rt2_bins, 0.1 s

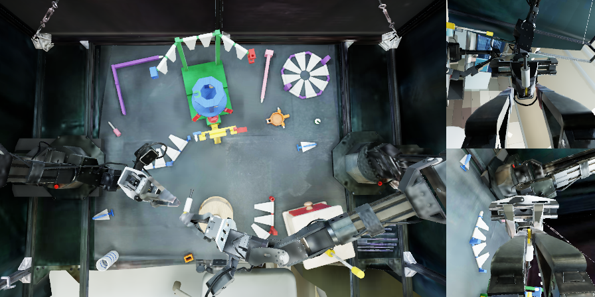R -124 78 272, 23 92 -33, 40 22 89, 2. L -87 110 244, -23 -92 32, 38 21 90, 25. Camera -20 6 857, 9 -2 -100, -1 -100 2

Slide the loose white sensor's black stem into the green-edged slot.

0 128 128 128 128 128 128 255 127 125 129 128 128 128 146
